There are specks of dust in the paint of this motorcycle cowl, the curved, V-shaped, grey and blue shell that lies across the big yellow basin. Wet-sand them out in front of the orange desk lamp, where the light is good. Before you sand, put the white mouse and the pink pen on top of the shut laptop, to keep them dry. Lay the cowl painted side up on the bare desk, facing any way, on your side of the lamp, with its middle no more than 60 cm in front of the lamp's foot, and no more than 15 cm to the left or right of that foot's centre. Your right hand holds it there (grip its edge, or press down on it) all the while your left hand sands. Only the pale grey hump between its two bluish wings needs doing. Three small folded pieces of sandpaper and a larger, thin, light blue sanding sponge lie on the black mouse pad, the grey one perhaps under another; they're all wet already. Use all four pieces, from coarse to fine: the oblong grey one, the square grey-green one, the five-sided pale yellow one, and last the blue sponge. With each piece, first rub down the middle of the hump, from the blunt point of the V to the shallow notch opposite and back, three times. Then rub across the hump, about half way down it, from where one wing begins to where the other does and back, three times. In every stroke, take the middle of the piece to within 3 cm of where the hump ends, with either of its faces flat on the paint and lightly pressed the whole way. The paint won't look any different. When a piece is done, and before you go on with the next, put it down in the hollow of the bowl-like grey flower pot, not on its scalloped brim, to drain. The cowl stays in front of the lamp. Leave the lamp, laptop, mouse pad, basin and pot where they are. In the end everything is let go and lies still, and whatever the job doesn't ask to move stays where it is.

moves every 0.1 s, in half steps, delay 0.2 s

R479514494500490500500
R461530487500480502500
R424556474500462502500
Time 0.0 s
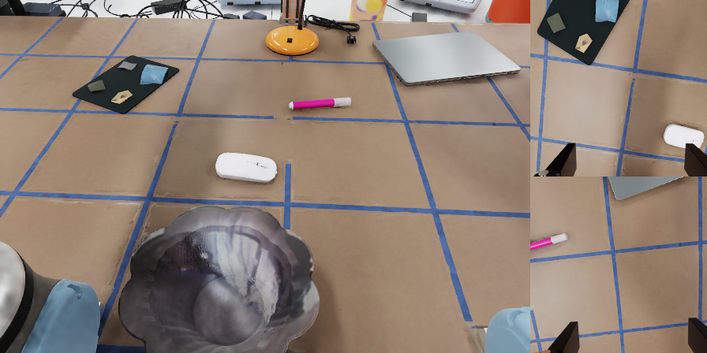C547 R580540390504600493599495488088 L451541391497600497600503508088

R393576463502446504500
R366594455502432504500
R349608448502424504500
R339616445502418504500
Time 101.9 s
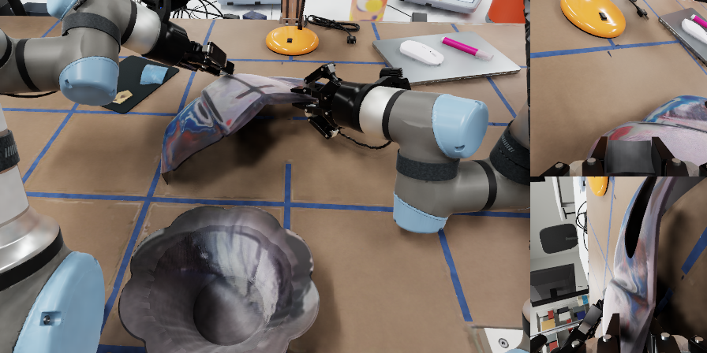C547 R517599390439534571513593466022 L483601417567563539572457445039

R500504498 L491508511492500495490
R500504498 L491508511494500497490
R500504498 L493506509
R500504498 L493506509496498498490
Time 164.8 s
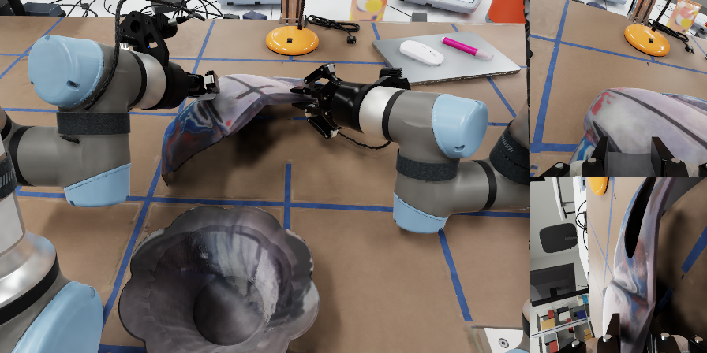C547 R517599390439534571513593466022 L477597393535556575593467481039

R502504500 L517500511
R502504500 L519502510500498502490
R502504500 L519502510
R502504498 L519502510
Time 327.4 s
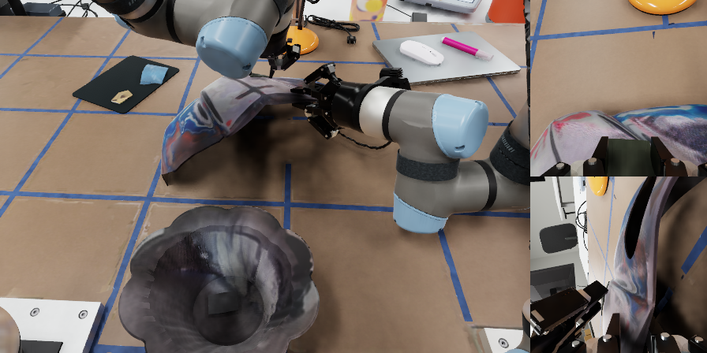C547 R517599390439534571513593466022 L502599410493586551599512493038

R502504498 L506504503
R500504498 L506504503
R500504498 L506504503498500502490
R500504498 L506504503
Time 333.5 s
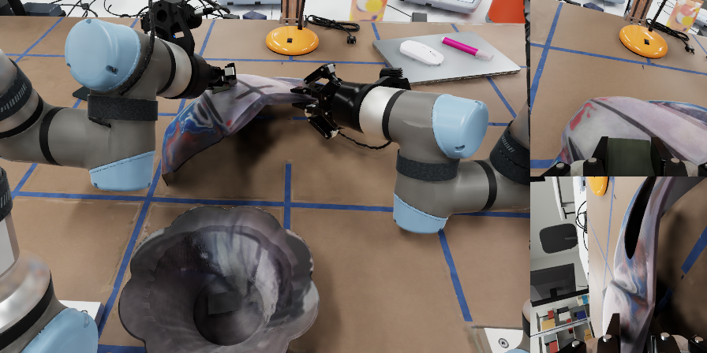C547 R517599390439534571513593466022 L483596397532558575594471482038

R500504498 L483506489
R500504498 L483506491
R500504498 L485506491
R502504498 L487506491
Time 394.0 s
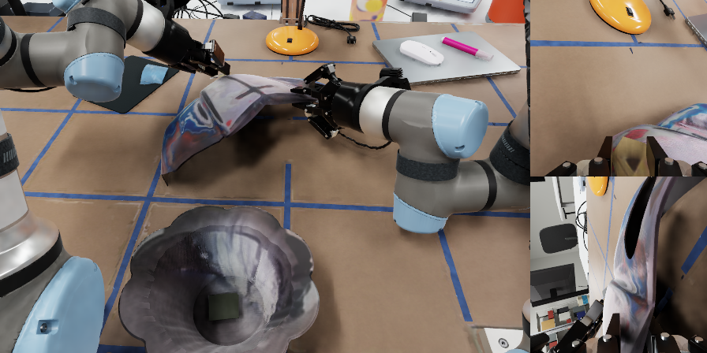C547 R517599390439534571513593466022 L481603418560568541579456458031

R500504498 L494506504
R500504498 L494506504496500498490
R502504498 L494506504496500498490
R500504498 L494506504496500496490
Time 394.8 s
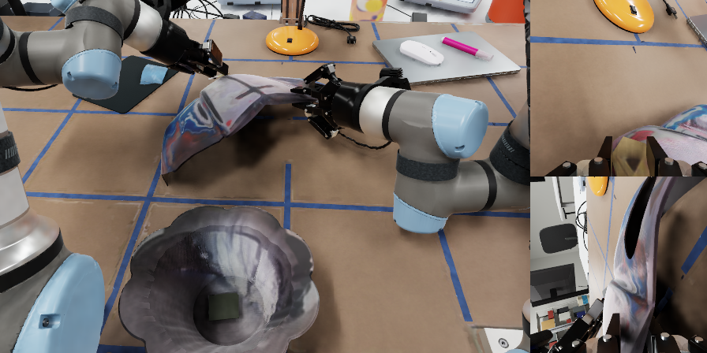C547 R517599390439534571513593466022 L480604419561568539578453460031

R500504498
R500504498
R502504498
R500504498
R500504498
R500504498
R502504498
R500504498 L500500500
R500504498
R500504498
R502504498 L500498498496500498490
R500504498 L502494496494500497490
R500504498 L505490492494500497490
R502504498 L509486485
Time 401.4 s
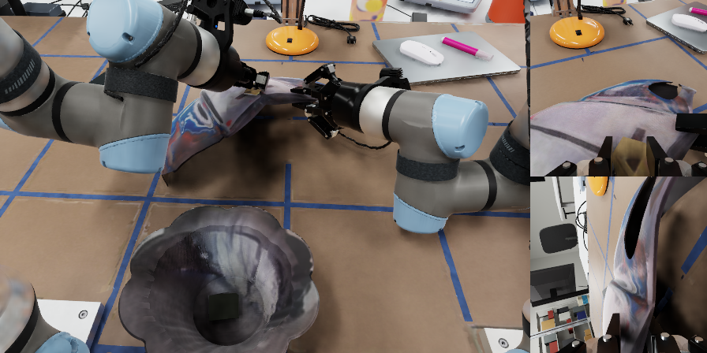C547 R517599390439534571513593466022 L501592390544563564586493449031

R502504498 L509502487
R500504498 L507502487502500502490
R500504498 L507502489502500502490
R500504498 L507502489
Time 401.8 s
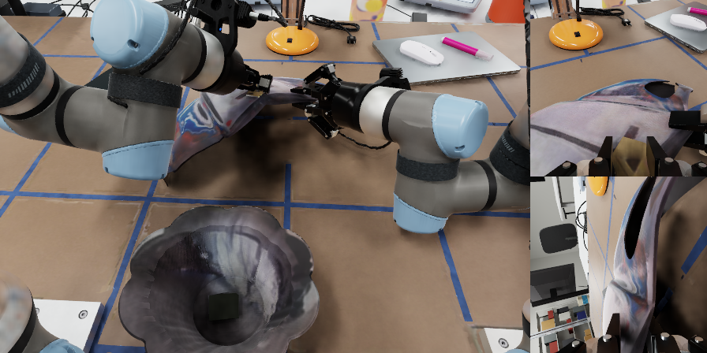C547 R517599390439534571513593466022 L502592388543562566586494449031

R502504498 L507504489502500504490
R502504498 L505504490
R500504498 L505504490502502502490
R502504498 L505504490502502502490
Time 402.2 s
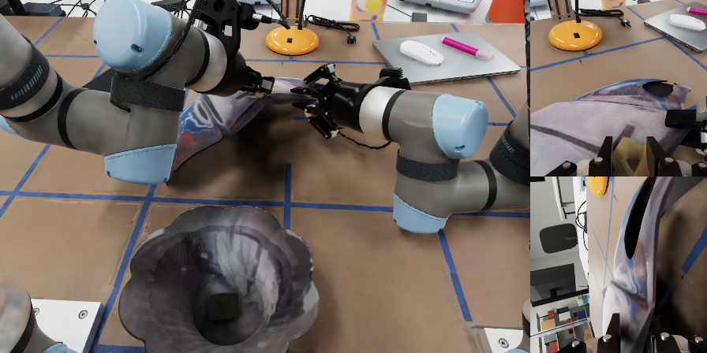C547 R517599390439534571513593466022 L502592388543562566586496449031

R502504498 L505504490
R502504498 L507504489502500502490
R500504498 L505504490
R500504498 L505504492
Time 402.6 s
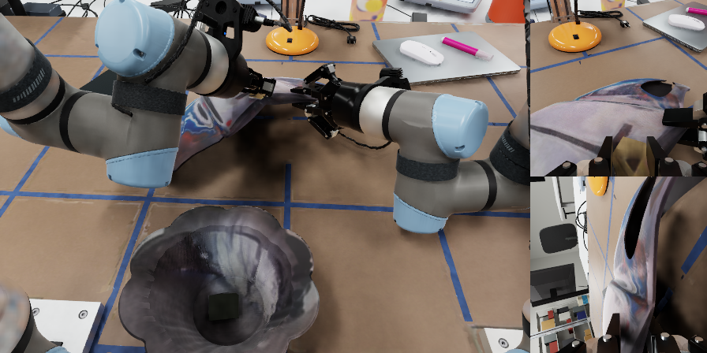C547 R517599390439534571513593466022 L503592387542561567586497449031

R500504498 L503504494
R502504498 L501504494
R502504498 L502504496
R500504498 L502504496
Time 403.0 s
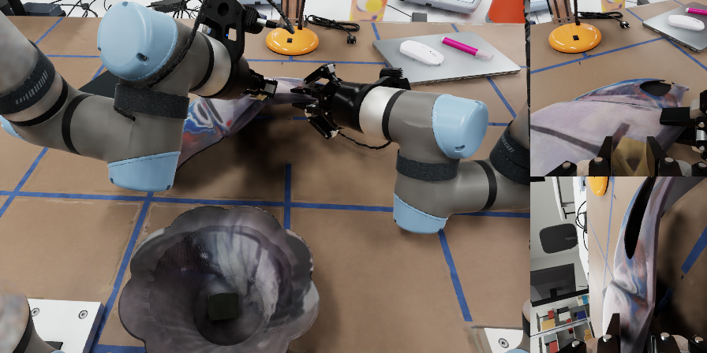C547 R517599390439534571513593466022 L503592386542561568586498449031

R502504498 L502502496
R502504498 L502502496
R500504498 L502502496
R500504498 L502502496
R500504498 L502502496
R502504498
R502504498
R502504498 L500502500500502502490
R502504498 L496502502502502502490
R500504498 L495502506
R500504498 L493502509
R500504498 L491502513
R502504498 L489502513
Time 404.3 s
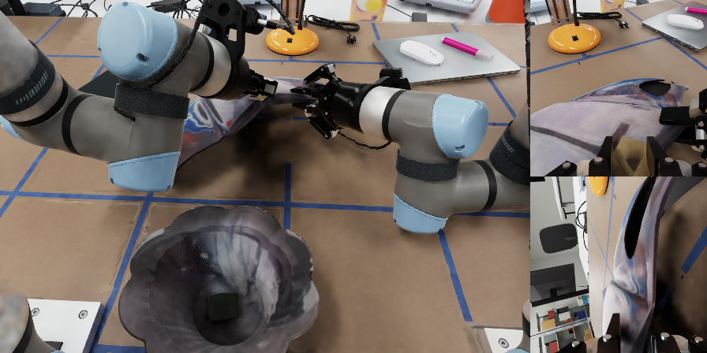C547 R517599390439534571513593466022 L503592386542560568585499448031

R500504498 L489502515
R500504498 L489502515496500498490
R502504498 L489502515
R500504498 L489502515494500497490
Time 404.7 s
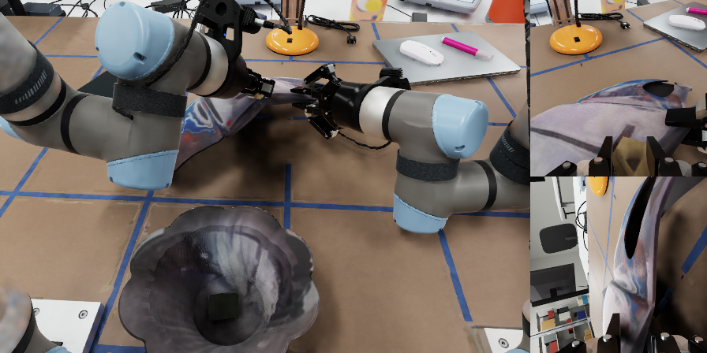C547 R517599390439534571513593466022 L502592388542560568585499448031

R502504498 L489502515494498497490
R502504498 L487502517494498497490
R502504498 L486504519492498495490
R500504498 L486504521492498495490
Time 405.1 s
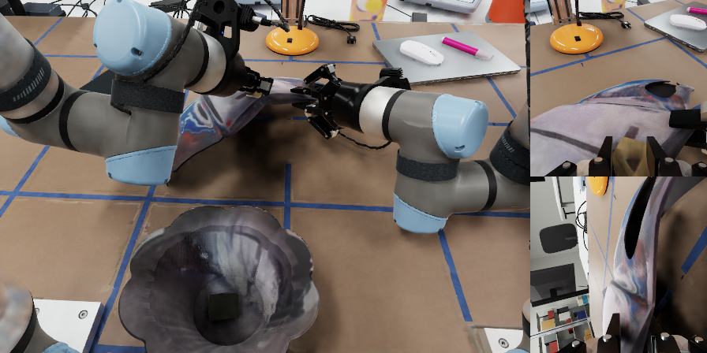C547 R517599390439534571513593466022 L502592389542561567585498448031

R500504498 L484504523492498495490
R500504498 L484504521494498497490
R502504498 L486504519494500497490
R500504498 L484504523494500497490
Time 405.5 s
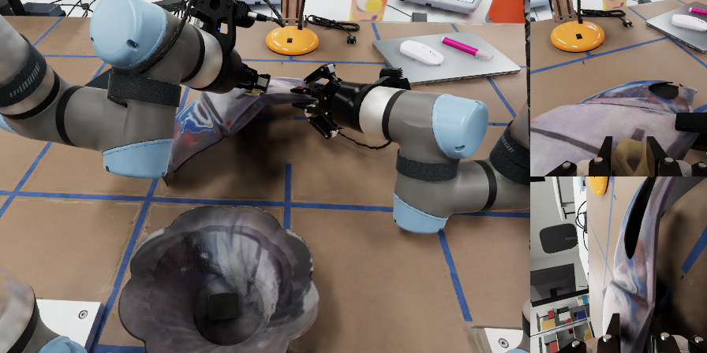C547 R517599390439534571513593466022 L501592390543562566585496448031

R500504498 L484504521494500497490
R502504498 L486504519494500497490
R500504498 L484504521496500496490
R500504498 L486504519
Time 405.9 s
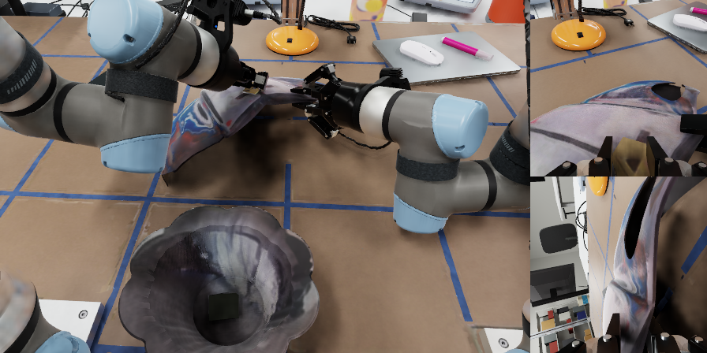C547 R517599390439534571513593466022 L500592392544562565585494448031

R502504498 L487502517498498498490
R502504498 L489502515
R500504498 L489502515498500498490
R502504498 L489502515
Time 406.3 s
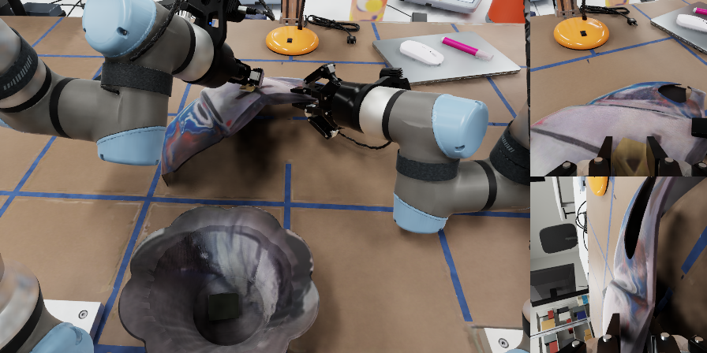C547 R517599390439534571513593466022 L498593394545563564585492448031

R500504498 L491502513
R502504498 L491504513498500498490
R502504498 L491504513
R502504498 L491506515
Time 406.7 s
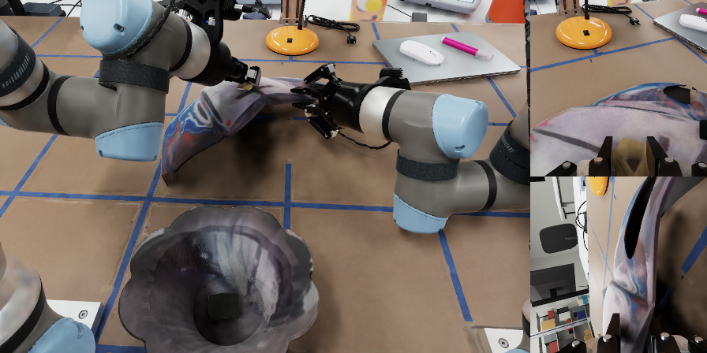C547 R517599390439534571513593466022 L497593395545563563585491449031

R502504498 L491506515
R500504498 L489506515498500498490
R500504498 L489506515
R500504498 L489506515496500498490
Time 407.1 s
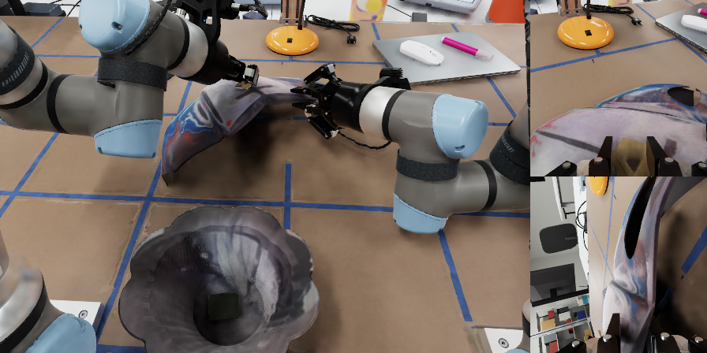C547 R517599390439534571513593466022 L496593397545563563585490449031

R502504498 L487506515
R500504498 L485506517494498499490
R500504498 L484506519494498499490
R502504498 L482506522494498497490
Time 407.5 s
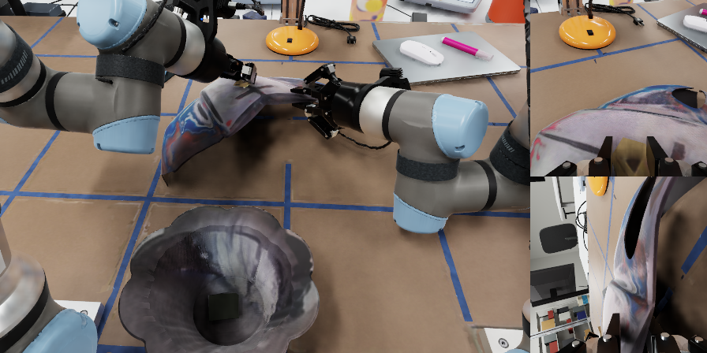C547 R517599390439534571513593466022 L495594399546563562585489449031

R500504498 L484506521494500497490
R500504498 L482506524494500497490
R500504498 L478508530494500495490
R500504498 L476510530494500495490
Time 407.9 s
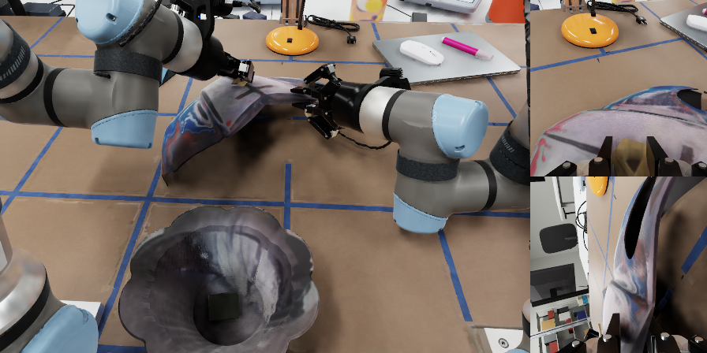C547 R517599390439534571513593466022 L494594400546564561585487449031

R502504498 L482508526496500496490
R502504498 L482508524496500496490
R502504498 L482508524494500497490
R500504498 L482510526494500497490
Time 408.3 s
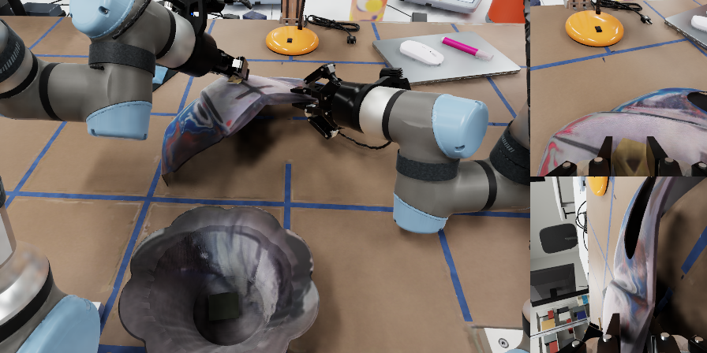C547 R517599390439534571513593466022 L491595404547565560585484449031

R500504498 L486508519494500497490
R500504498 L486508521494500497490
R500504498 L486508521494498497490
R502504498 L486510519494498497490
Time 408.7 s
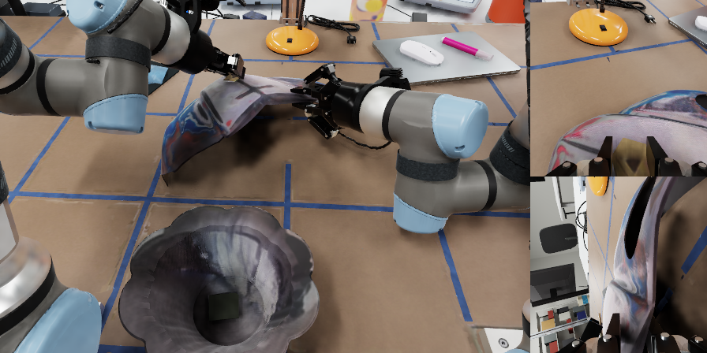C547 R517599390439534571513593466022 L490596406549565558585482450031

R502504498 L484510521492498495490
R500504498 L482510524491500493490
R500504498 L486510519492500495490
R500504498 L484510521489500493490
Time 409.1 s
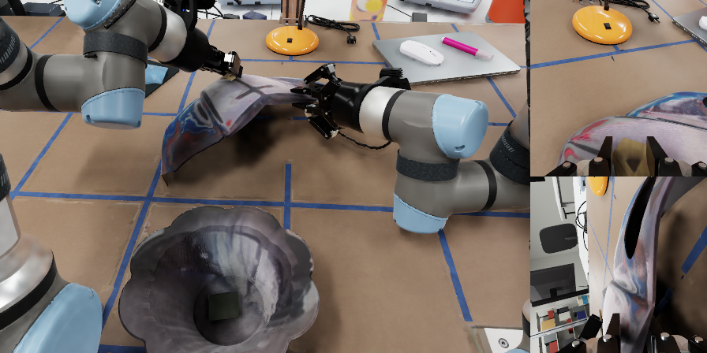C547 R517599390439534571513593466022 L488597409549566556584479451031

R502504498 L484512521489500493490
R502504498 L487510517491500493490
R502504498 L487510517489500493490
R500504498 L486510519487500491490
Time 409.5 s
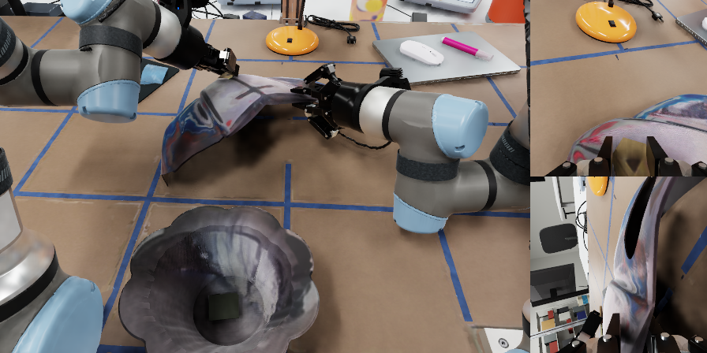C547 R517599390439534571513593466022 L486598411551567554584475452031

R500504498 L487510515489498493490
R500504498 L487510517487498493490
R502504498 L486512519485498491490
R502504498 L485510517487500491490
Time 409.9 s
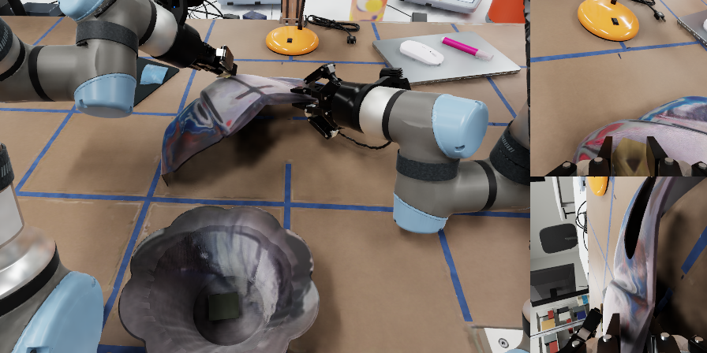C547 R517599390439534571513593466022 L485599413553567551583471452031

R502504498 L487510515487500491490
R502504498 L487510517485500491490
R500504498 L484512519483500489490
R500504498 L487510517487500491490
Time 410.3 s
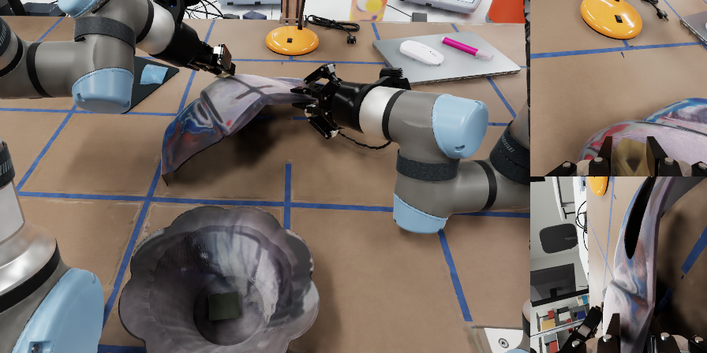C547 R517599390439534571513593466022 L484600414554568549583467454031

R500504498 L489510513489500493490
R502504498 L491508513491500493490
R500504498 L493510511494500495490
R500504498 L493510511494500495490
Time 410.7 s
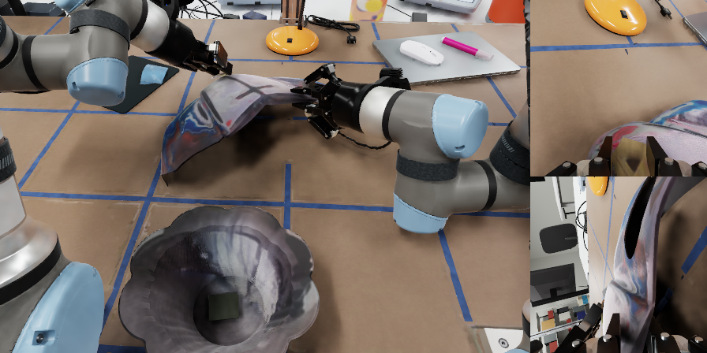C547 R517599390439534571513593466022 L483601416557569545581461456031

R502504498 L493508509494500495490
R500504498 L493508509494500495490
R500504498 L493508507494500497490
R502504498 L495506506494500497490
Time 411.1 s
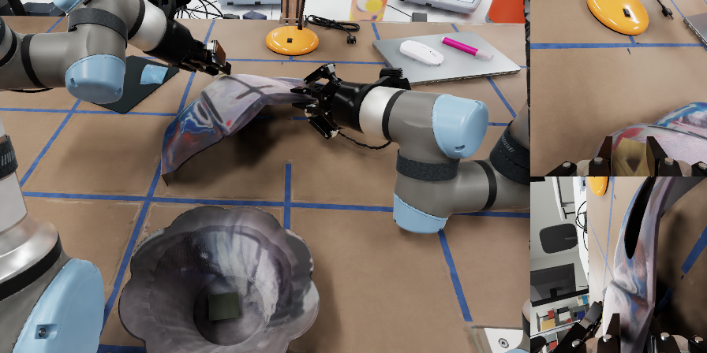C547 R517599390439534571513593466022 L482602417559569543580458457031

R500504498 L495506506
R500504498 L495506506496498496490
R500504498 L495506506
R500504498 L495506506496498496490
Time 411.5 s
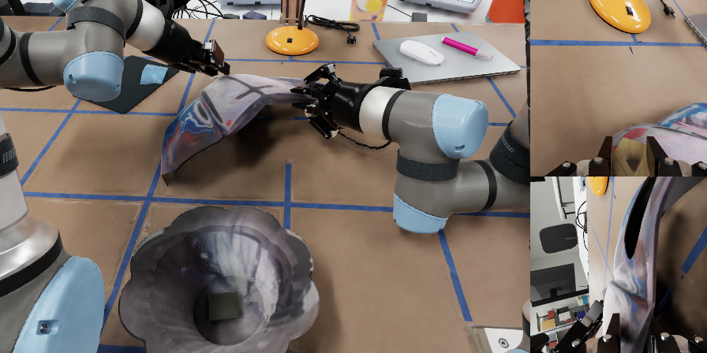C547 R517599390439534571513593466022 L481603418560569541579456458031

R500504498 L497504506
R502504498 L497504506
R502504498 L497504506496500498490
R502504498 L496504504
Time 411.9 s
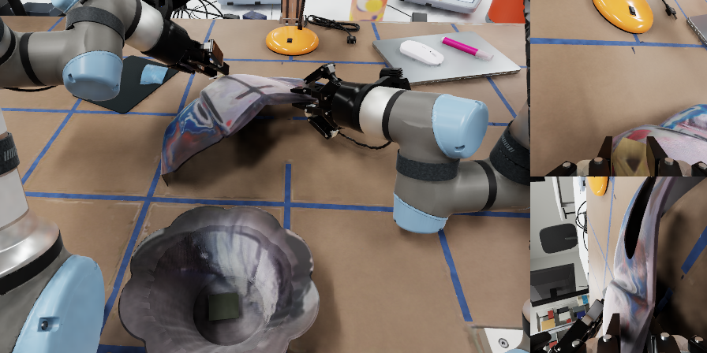C547 R517599390439534571513593466022 L481604419560569541579454459031

R500504498 L496504504496500496490
R500504498 L496504504
R500504498 L496504504
R502504498 L498502502
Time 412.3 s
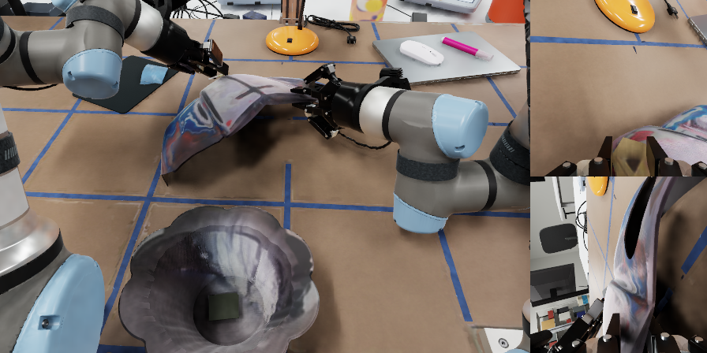C547 R517599390439534571513593466022 L480604419561569540579453460031

R500504498
R500504498
R500504498
R500504498
